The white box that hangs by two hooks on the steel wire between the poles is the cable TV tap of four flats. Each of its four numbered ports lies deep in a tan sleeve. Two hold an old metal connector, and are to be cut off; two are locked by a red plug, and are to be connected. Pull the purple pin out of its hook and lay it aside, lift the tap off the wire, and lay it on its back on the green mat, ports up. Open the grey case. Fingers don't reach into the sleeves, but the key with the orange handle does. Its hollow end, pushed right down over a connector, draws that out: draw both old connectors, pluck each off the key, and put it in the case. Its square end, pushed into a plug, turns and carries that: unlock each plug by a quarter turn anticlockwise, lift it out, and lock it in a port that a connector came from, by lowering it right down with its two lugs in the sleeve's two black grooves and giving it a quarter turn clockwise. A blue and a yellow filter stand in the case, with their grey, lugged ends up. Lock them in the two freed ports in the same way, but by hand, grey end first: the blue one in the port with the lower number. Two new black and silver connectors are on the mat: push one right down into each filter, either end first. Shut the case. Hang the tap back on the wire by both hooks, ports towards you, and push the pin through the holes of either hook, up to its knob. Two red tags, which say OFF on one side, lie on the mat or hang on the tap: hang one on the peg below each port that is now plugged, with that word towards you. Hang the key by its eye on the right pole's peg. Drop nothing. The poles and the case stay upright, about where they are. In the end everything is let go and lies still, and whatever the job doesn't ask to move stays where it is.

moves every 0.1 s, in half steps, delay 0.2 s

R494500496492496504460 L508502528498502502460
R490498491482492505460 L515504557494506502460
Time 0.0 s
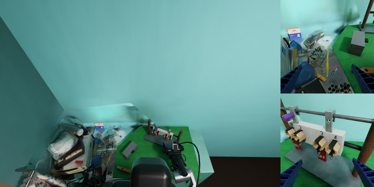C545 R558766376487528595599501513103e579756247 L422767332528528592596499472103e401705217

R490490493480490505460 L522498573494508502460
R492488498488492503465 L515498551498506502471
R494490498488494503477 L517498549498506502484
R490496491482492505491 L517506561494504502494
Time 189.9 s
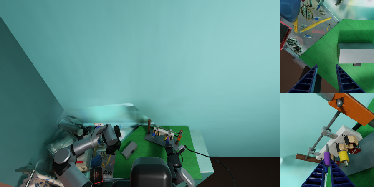C545 R552751375500522597548586480012e595750257 L450762352497600502565500576040e397687316

R509500513
R509500513502502502490
R506498508
R502498504
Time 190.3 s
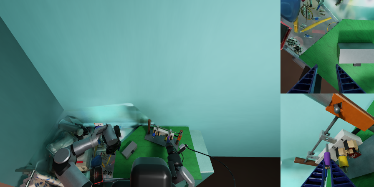C545 R554751377502522598547586480012e594750257 L450762352497600502565500576040e397687316

hold
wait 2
R502502504
R506504508500498500490
R505504510
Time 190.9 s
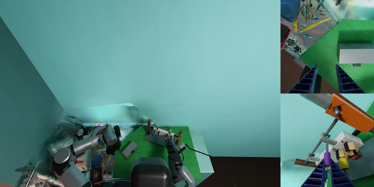C545 R554751378502521598546586480012e595750258 L450762352497600502565500576040e397687316

R507500510
R504500508
R504498508
R503500510
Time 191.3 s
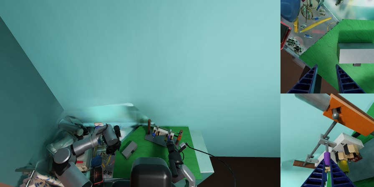C545 R555752380501521598547586481012e596749259 L450762352497600502565500576040e397687316

R507500512
R507500512
R507500512
R507500512
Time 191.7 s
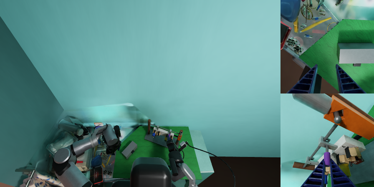C545 R556752382500521598547586481012e596749261 L450762352497600502565500576040e397687316

R507500512
R507500512
R507500512
R506500508
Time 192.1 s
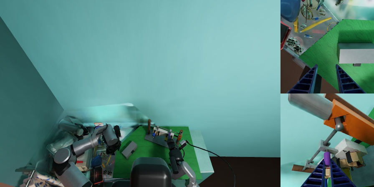C545 R557752385501521598547586481012e597749263 L450762352497600502565500576040e397687316

R504500502
R502502500
hold
R502500500500500500529
